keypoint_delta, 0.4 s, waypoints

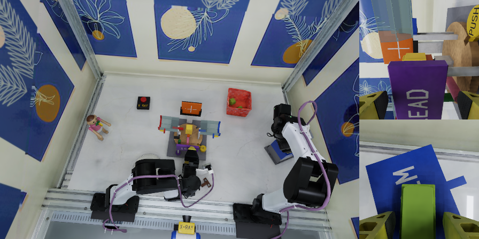R 515 815 376, 60 80 3, 4 1 -100, 45. L 74 862 352, 10 4 99, -1 100 -3, 67. Camera 946, 2 85 52, 100 -2 0

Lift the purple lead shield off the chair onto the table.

R500500500500500496500500505 L501497500500495501498504500
